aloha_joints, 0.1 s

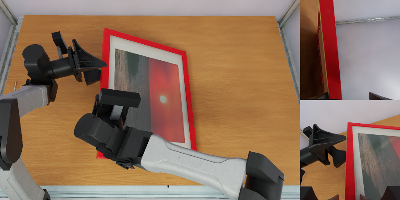R joints 69 109 88 -20 47 57, 278 127 175, 87 21 -45, 4 -93 -37, 39. L joints 1 114 60 49 73 -80, 404 136 183, 30 -95 -2, -9 -5 99, 74. Camera 18 5 843, 40 -1 -92, 0 -100 2
[0.011, 1.987, 1.051, 0.852, 1.275, -1.390, 1.00, 1.197, 1.907, 1.543, -0.350, 0.823, 0.988, 0.53]

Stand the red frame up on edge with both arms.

[0.011, 1.987, 1.051, 0.852, 1.275, -1.390, 1.00, 1.198, 1.916, 1.536, -0.339, 0.827, 0.991, 0.56]
